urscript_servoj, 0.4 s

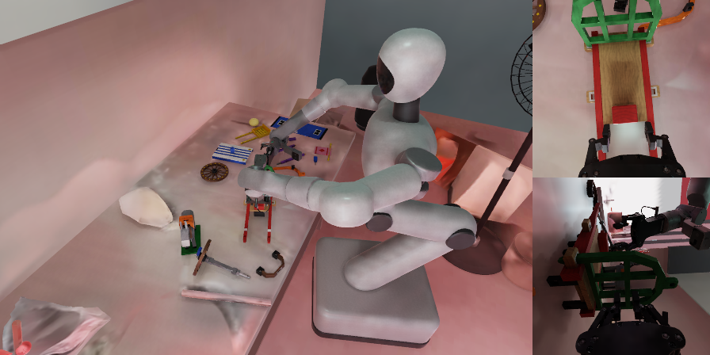R joints 63 42 -106 -54 -50 -46 -63, 483 -102 101, 18 98 0, 0 0 100, 16. L joints -101 36 122 -80 -60 18 -49, 475 96 99, 2 -50 -87, -100 -4 0, 48. Camera 349 975 1016, 8 -74 -66, -99 -11 0
servoj([1.1059, 0.7372, -1.8511, -0.9431, -0.8741, -0.8026, -1.1027]) # right
rq_move(197) # right
servoj([-1.7699, 0.6279, 2.1244, -1.3931, -1.0415, 0.3163, -0.8543]) # left
rq_move(80) # left

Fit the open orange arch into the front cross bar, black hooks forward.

servoj([1.0818, 0.7589, -1.8084, -0.9342, -0.9121, -0.8212, -1.1229]) # right
rq_move(199) # right
rq_move(82) # left
